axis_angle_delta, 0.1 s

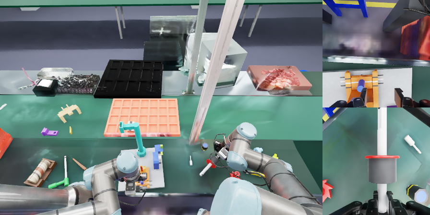R 422 -290 75, 14 12 -98, 68 71 19, 16. L 256 169 83, 14 7 -99, -11 99 6, 50. Camera -59 10 974, 68 4 -73, 5 -100 0

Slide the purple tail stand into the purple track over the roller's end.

right position: -0.3 2.1 0.7; rotation: -0.18 0.07 0.98 6.0; gripper: 0.0
left position: 0.4 2.2 0.6; rotation: 0.59 -0.14 0.80 2.7; gripper: 5.0
